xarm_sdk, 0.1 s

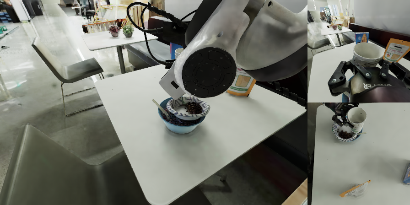R 509 103 216, 77 -55 -33, -59 -81 -1, 80. Camera 121 441 422, 71 -37 -60, -48 -88 -4
arm.set_servo_cartesian([508.6, 103.3, 216.0, -178.7, -70.7, -37.2])
arm.set_gripper_position(768)

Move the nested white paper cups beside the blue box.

arm.set_servo_cartesian([506.6, 103.8, 214.6, -179.5, -70.8, -36.0])
arm.set_gripper_position(771)
